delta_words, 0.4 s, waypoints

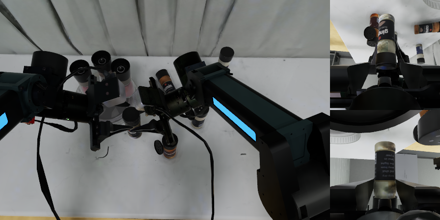R -79 560 239, -88 40 -24, 27 0 -96, 37. L -91 514 234, 77 62 11, -16 2 99, 56. Camera 719, -1 90 44, 100 1 0

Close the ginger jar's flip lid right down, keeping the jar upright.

R right 4 down 9 away 2 cw 1 tipright 2 close 19 L right 10 up 14 tipnear 1 ccw 10 tipleft 5 open 9
